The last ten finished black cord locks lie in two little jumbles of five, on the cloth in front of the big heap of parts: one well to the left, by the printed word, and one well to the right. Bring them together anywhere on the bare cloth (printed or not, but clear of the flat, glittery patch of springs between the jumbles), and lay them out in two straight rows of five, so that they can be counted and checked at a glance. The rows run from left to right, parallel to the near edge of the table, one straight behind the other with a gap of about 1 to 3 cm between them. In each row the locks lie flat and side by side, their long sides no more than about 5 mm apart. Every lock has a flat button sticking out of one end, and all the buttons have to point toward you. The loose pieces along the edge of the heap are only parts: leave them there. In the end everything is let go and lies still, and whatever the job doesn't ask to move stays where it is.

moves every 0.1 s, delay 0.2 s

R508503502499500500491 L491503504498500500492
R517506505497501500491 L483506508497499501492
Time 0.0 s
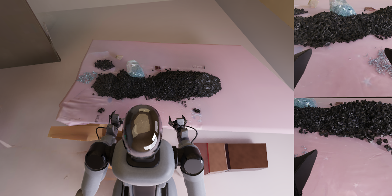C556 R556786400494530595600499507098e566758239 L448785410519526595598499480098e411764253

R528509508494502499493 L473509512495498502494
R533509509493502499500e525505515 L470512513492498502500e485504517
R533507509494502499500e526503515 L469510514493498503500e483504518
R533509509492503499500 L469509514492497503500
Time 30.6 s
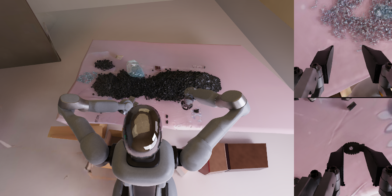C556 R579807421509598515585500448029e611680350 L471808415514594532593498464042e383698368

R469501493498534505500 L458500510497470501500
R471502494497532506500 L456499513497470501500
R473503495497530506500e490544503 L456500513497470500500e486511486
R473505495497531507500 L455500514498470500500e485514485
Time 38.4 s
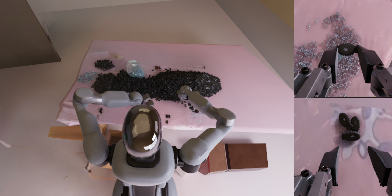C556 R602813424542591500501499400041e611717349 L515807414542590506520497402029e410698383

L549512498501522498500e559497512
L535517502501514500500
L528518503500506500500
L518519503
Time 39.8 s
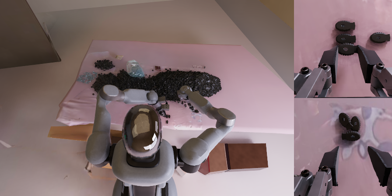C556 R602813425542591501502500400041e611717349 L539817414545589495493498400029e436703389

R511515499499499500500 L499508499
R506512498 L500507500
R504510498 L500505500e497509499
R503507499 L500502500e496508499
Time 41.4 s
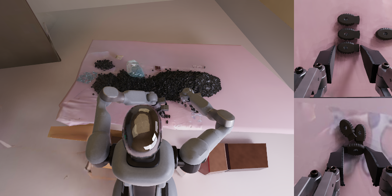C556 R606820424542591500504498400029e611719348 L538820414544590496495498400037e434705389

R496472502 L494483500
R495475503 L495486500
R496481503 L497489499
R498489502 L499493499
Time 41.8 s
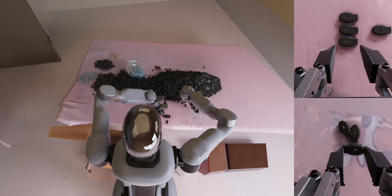C556 R605811424542591500504498400029e613716347 L535814415544590496495498400037e431702389

R500494502 L501496499
R501498501
R502498501
R501498501
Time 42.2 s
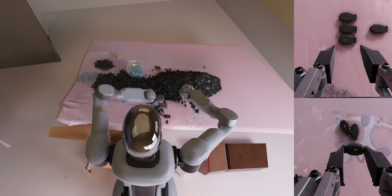C556 R604809424542591500505498400029e613715347 L534813414544590496495498400037e430701389

R501498501
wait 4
R495498498500494501500 L491497501500500500490
R489496496500489501500 L481493502500500500490
R482496494500480502500 L464489506501496500492
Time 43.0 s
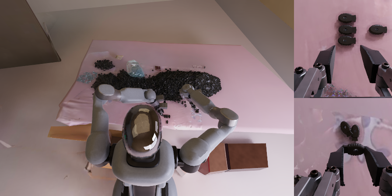C556 R604808424541591502507499400029e614714346 L534812414544590495495497400034e427700388

R476497492500473502500 L452488506501492501500
R476498489500470503500 L443491505500488503500
R475499489499468503500 L442493503500486503500
R478500490499469503500 L439496503499484503500
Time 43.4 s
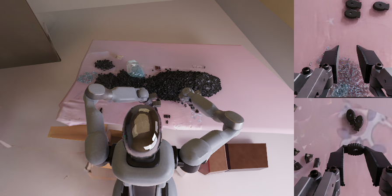C556 R597806422535592516541500409029e619712339 L516807417543590502507499400027e413695385

R478501490499469503500 L438498503499483504500e460483482
R481500490499469502500 L439500505499481504500e465482481
R481501490498469502500 L439500506500481504500
R481501491497469502500 L437502506499479504500
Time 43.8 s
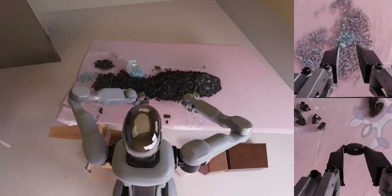C556 R589806419522593528577501437029e625708330 L491806419537592511532499405027e395691376

R483501491498469502500 L439501504498479504500
R484501491498470502500 L439501506498478504500e472491477
R484502490497470501500 L439501507498478504500e476489478
R484502492497470501500 L437501508498478504500
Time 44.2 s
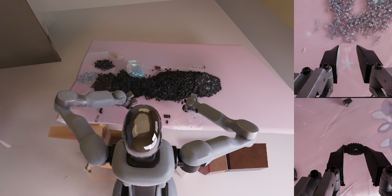C556 R581806416503595532599502483029e628704325 L462806422525595520564499423027e380689365

R485502492497470501500 L436501508497478503500
R487502492497470500500 L437501508497479503500
R489503490496468498500e487441532 L436501510498479503500e485492481
R492504488495468497500e486456529 L436503510498479503500e488491483
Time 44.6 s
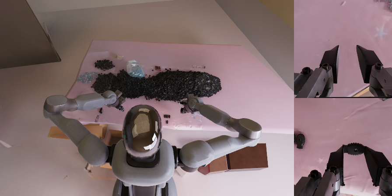C556 R572806414488595527596505528029e627694328 L437806423515596521584499446027e372687356

R493504490496469497500 L434504511497480503500
R490504491497470498500 L436506510497482502500
R486504492497470499500 L437507511498484502500
R485503493497470499500e478476531 L446508508498488502500e498494496
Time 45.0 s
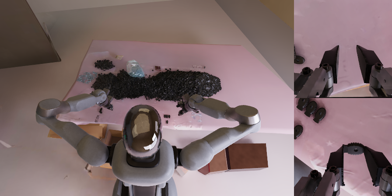C556 R567807410480597515573504568029e620680339 L412808426507598520595499470027e368685350

R485504493498470498500e473474534 L453508507499490502500e501493499
R487505492498470496500 L466507506499493501500
R484507490498470497500 L474506505499495501500
R482507492498473497500 L486503503
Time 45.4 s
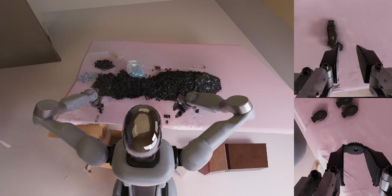C556 R560809407478598504542505591029e613674348 L397811427504598519598500481027e367683348

R483509491498476497500 L494502500e508487507
R483511491499484499500 L498501499e511482510
R484513491499492499500 L497500501
R485515492499497499500 L497501500
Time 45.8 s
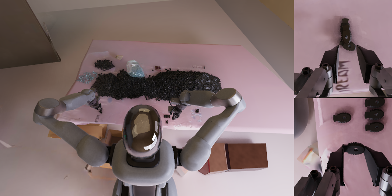C556 R551812403481598496509506599029e604673357 L394811428503598518599500483027e369681350

R484516492 Le509487507
R491510495 L498500500e510486508
R496504497 L498498501
hold
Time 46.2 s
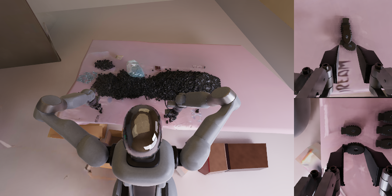C556 R547817401482598495507506600029e601675360 L394811428503598518599500483027e371678352

hold
hold
hold
hold
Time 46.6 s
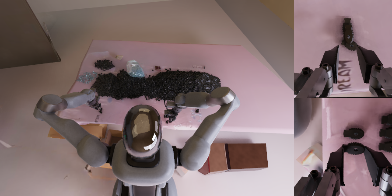C556 R547817401482598495507506600029e601675361 L394812428502598518599501484027e372677352

hold
hold
hold
R501503500499499497500 L502507504500498500500
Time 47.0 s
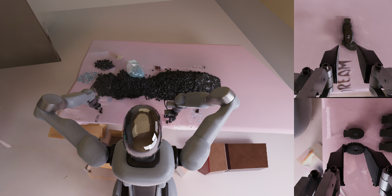C556 R547817401482598495507506600029e600675361 L394811428502598518599501484027e372677354

R502506499498499494500 L503513508500496500500
R501507499498499495500 L501516507500496500500
R501507499498499497500 L499515507501496500500e516500517
R501505500 L499513504e517496516
R501504500 L497509502
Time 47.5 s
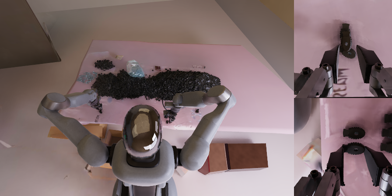C556 R547819401488599493506508600029e597676364 L396817431503598519599499490027e375679357

R501502500 L497506501
Re494495503 L498505500
R500500499500500500514e494494503 L499503500500500500483e508497506
R502500500501500500507 L500502500500500500483e507496506
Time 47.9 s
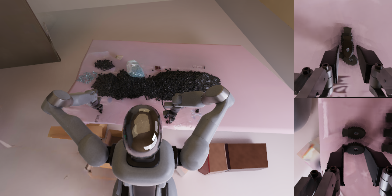C556 R547820401489599492506509599029e596676365 L395820431502598519599500490027e379678361

L498500501500500501488
L498500501500500501495
L498500500500500501495
L499500500500500500495
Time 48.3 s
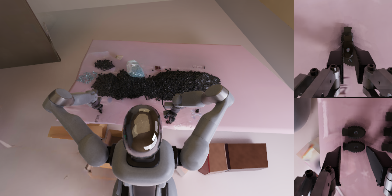C556 R548820401489599493506508599036e595676365 L395820431502598519599500490015e380677363

R500498500 L499499500500500500504
R500497500 L499498500
R501492501 L499492500
R502488501 L500486499e505486499
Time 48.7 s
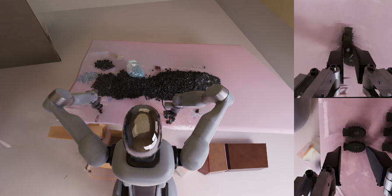C556 R548820401489599493506508600036e595674365 L395820432502598519599500490015e381676362

R502485502e498486497 L501478498e505479496
R502484501e498485497 L502474497
R502486501 L501478496
R502489500 L501484496
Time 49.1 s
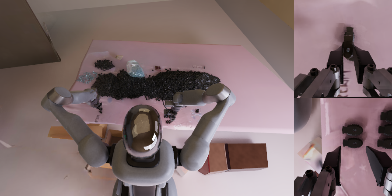C556 R548814402489599493506508600036e595671364 L395812431501598519599501490015e381671361

R502494499 L500492496e505489500
R501498499 L501497498e507493503
L501500498
L502501499
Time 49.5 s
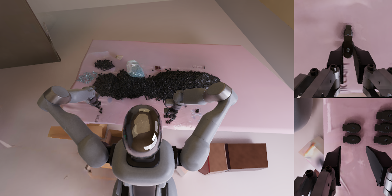C556 R548811402488599493506508600036e595668363 L394807431501598519599501490015e381667359

L502501499
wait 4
R509495503500500500506 L511498498500504500500
R518490505500500500506 L521497495500508500500
R528490510501507500500 L538495491500517501500
R531491511501513500500 L550494488500523502500e523483510
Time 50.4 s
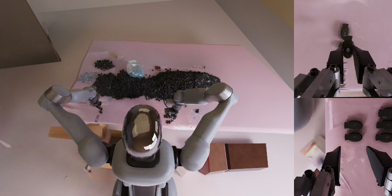C556 R553809402488599493507508599041e598667360 L400807429502598519598501481015e385664361

R539494512501522500500 L557495486500528501500e528483512
R543495514502528501500 L554497485501530502500
R546497514503531500500 L549499484501530502500
R543498514503531500500 L550498485501530501500
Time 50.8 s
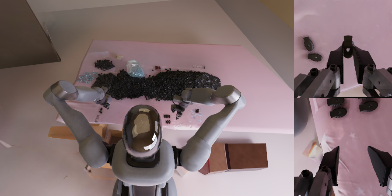C556 R566807406486599497534508594041e605667354 L419805426506598519586504449015e392660365

R539498513503531500500 L546499488501530501500
R539499514504531499500e513502483 L544500488501530501500
R538500512503531499500e509501487 L543501489502530501500
R541501511503531499500 L542501488502530501500
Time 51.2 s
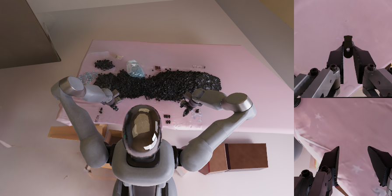C556 R582806412487599508573504569041e614671344 L438805422512598516555507417015e402657369

R543503512503531499500 L541501488502530501500e518501508
R542505512502531498500e505505495 L540501489502530501500e516503508
R542507513502528498500e499503503 L540501489501530500500
R544510512502525497500 L540501490501530499500
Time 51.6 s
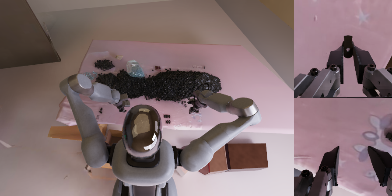C556 R598808416493599516596502529041e618673340 L455805418517598513514511402015e411656373

R535512509501518498500 L539501493502530499500
R524512507501511499500 L539501493503530500500e514508508
R513506506501505499500e489494514 L540500493503530499500e509511508
R505501503e486487516 L541500492502529498500
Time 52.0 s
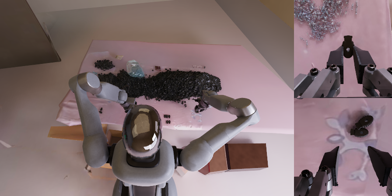C556 R611812420500598518600500502041e617675342 L471806414521597506469513406015e420657377

R503498502 L540500493502529498500
R503500500 L541500493502530498500e511515509
Re490492510 L542500494502530499500e506521510
R500499502e487489513 L546500493502529497500
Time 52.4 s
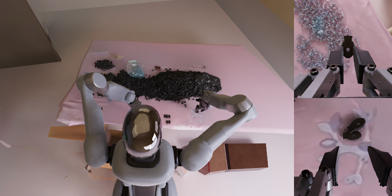C556 R613812420501598518600499501041e614672346 L487806410524597498431516429015e427661380

R503499501 L548499493502529497500
L547500492501529498500e517526510
L552502493501529498500e515536512
Re486489513 L557503492501528496500
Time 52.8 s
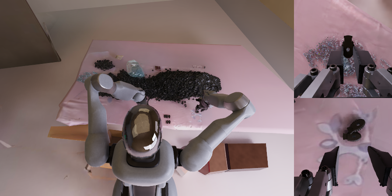C556 R613812421501598518600499501041e611670348 L505807406523597488408518466015e435669384

Re484488515 L555507492501525497500
R503499500 L550510495501522498500e526543506
L538514498501513499500e508554507
L532515498499505498500
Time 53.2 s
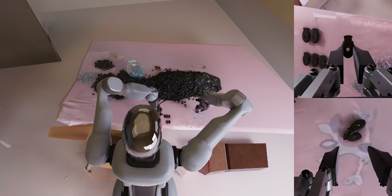C556 R612812421501598518600499501041e608668351 L526810402519596480402521504015e444683388

Re487492511 L521515499
Re485491513 L517515500
R501499500 L509509502
L504503501
